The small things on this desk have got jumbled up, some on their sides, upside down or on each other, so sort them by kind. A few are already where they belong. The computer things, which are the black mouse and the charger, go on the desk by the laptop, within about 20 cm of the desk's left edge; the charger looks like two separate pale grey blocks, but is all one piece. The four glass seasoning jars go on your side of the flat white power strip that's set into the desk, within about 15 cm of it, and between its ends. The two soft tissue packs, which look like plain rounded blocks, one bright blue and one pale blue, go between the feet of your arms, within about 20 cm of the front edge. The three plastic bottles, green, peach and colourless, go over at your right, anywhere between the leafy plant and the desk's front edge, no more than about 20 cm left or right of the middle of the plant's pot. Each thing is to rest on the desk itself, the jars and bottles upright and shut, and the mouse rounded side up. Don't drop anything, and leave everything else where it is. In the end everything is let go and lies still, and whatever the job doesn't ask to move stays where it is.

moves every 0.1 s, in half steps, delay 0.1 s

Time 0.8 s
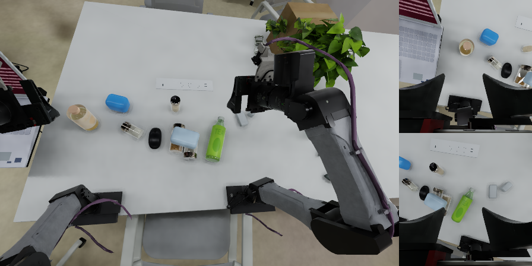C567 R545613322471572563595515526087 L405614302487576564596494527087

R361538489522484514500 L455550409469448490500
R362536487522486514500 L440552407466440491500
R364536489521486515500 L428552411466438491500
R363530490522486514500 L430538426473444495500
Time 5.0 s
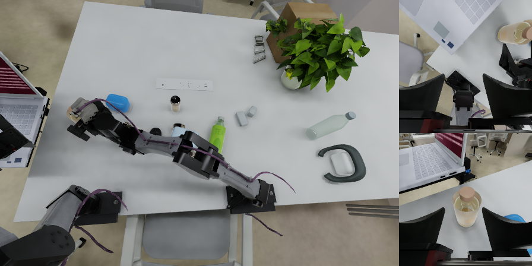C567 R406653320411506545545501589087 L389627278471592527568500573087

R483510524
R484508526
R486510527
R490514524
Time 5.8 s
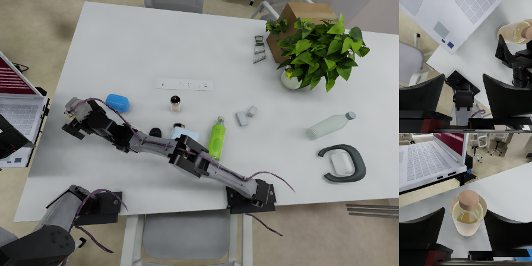C567 R400658323410505544544501590087 L389627278471592527568500573087

R505508519
R505502519
R507498519
R507500519
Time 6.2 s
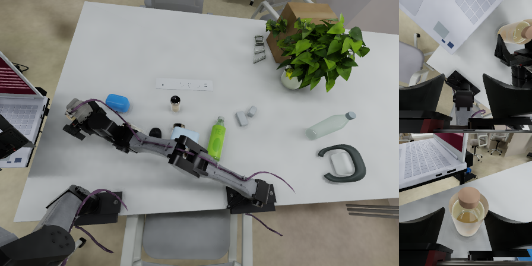C567 R399659323410505544544501590087 L389627278471592527568500573087

R507500519
R507500516
R504500512
R502500504
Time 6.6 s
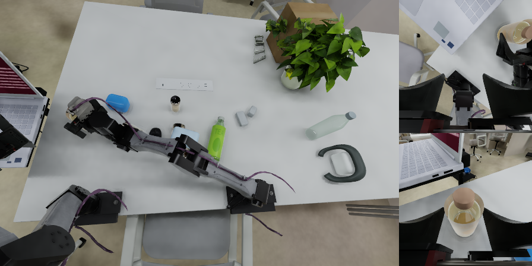C567 R400659325411505545545502589087 L389627278471592527568500573087

hold
hold
hold
R499500497500498500462
R499500497500498500462
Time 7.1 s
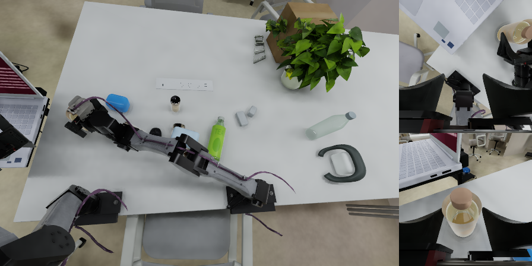C567 R400659325411505545546502589079 L389627278471592527568500573087

R499500497500498500478
R498500499500500500484
R500500500500500500484
R500500500500500500484
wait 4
R501474503
R502448504
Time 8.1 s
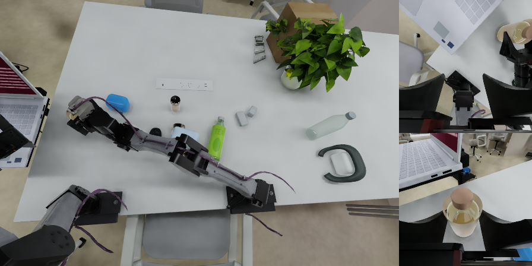C567 R400659325411505545545502589066 L389627278471592527568500573087

R509434501500506496490
R515422498499510494490
R537402497500524496490
R558384498503538499490
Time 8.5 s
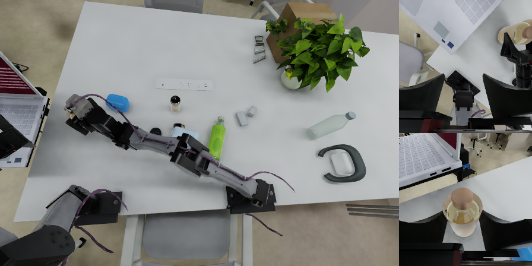C567 R402659325412513546547501588066 L389627278471592527568500573087

R592362507505542510490
R613342511511542521490
R641348519511540521490
R658368525508540514490
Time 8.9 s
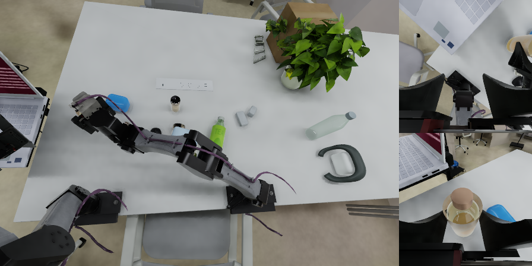C567 R415650326421513560561499579066 L389627278471592527568500573087

R668394522505538510490
R675408528504538509490
R678424528503536507490
R678430523504536505490
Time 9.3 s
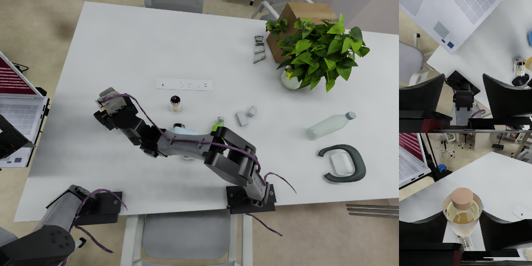C567 R444639328434512574574498567066 L389627278471592527568500573087

R676436520504534505490
R674444516504532505490
R671440516506530509490
R666434516507530511490
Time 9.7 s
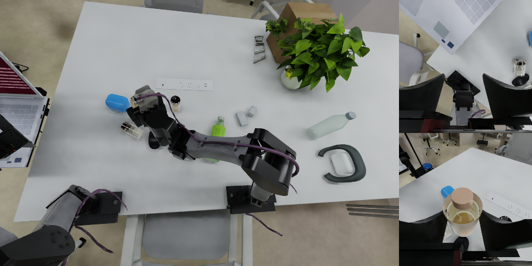C567 R467636330444513582582497557066 L389627278471592527568500573087

R669446513505530508490
R673460513502532504490
R672472510502530501490
R668474510502530504490
